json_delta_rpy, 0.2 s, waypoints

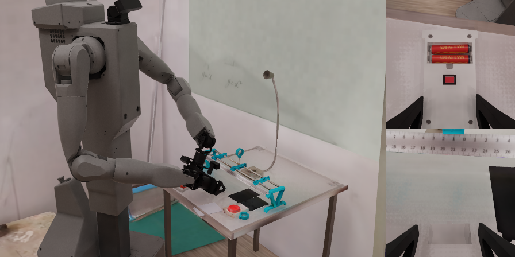R 521 79 27, 40 77 -50, 87 -49 -5, 64. L 378 101 19, -23 -46 -86, -89 46 -1, 55. Camera 994 -1602 950, -31 89 -34, 94 33 0

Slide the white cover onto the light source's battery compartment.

{"right": {"position": {"x": 0.7, "y": 1.2, "z": -7.5}, "rotation": {"roll": -0.1, "pitch": -0.1, "yaw": -0.3}, "grip": 0.72}, "left": {"position": {"x": -0.1, "y": -0.2, "z": 0.1}, "grip": 0.50}}
